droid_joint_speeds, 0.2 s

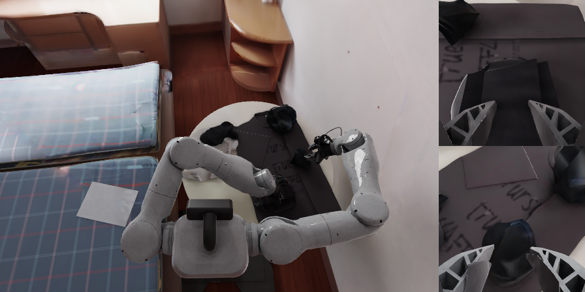R joints -156 10 140 -70 45 6 68, 423 -456 141, 25 44 -86, 87 -49 0, 43. L joints 159 110 -153 -94 -136 21 27, 241 -294 116, 14 -48 -86, -96 -28 0, 37. Camera -84 -33 1200, 46 1 -89, 1 -100 -1

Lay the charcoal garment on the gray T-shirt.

[0.00, 0.00, 0.00, 0.00, 0.00, 0.00, 0.00, 0.45, 0.00, -0.01, 0.00, 0.00, 0.02, 0.00, -0.03, 0.45]
